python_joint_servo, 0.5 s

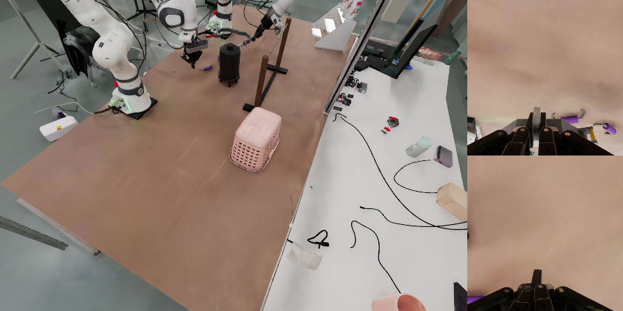R joints 23 -22 42 -161 24 141 73, 173 -205 146, 0 0 -100, -48 -88 0, 0. L joints 1 11 -24 -130 -17 114 -31, 347 295 145, -51 -17 -84, 31 -95 0, 8. Camera 861 -1149 871, -22 54 -81, 89 44 6
right.servo_j([0.399, -0.378, 0.737, -2.802, 0.418, 2.469, 1.272])
right.gripper.move(0.000)
left.servo_j([0.018, 0.198, -0.427, -2.267, -0.298, 1.982, -0.540])
left.gripper.move(0.008)

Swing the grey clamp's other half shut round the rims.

left.servo_j([-0.024, 0.118, -0.463, -2.387, -0.488, 2.121, -0.697])
left.gripper.move(0.000)
